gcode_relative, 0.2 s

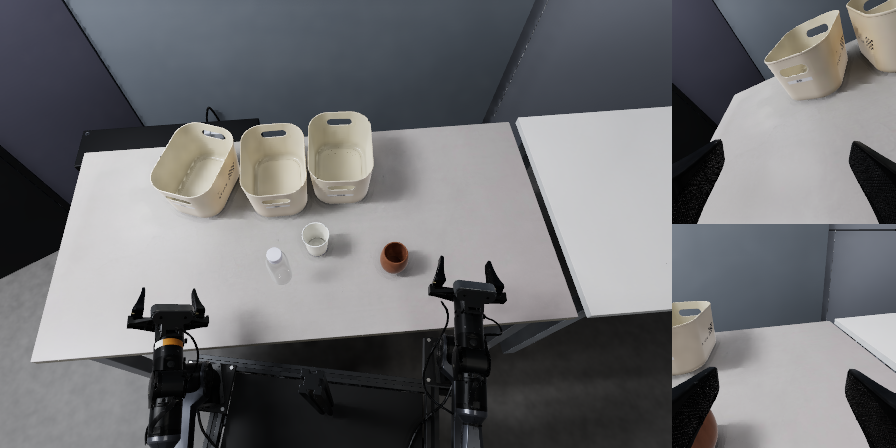R 177 -332 196, 98 -19 -11, -19 -98 -6, 100. L 178 341 168, 94 20 -26, 5 -87 -49, 100. Camera -144 -29 1062, 46 -2 -89, -9 -100 -2

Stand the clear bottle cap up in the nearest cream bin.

T1 G91 G1 X4.3 Y8.3 Z8.0 A0.0 B1.7 C2.6 S99.8
